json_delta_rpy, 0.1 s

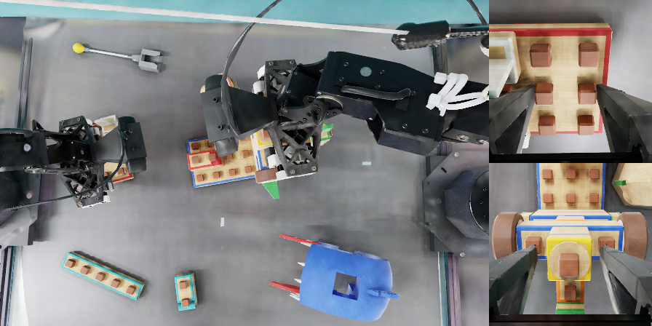R 97 -59 188, -5 25 -97, 98 19 0, 47. L 58 254 32, 0 1 -100, -96 -28 0, 45. Camera -13 -23 721, 12 0 -99, 2 -100 0

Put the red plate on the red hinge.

{"right": {"position": {"x": -1.4, "y": -4.0, "z": 11.1}, "rotation": {"roll": 0.2, "pitch": 0.0, "yaw": -0.3}, "grip": 0.72}, "left": {"position": {"x": 0.6, "y": -4.4, "z": 10.0}, "rotation": {"roll": 0.0, "pitch": 0.0, "yaw": 3.3}, "grip": 0.00}}
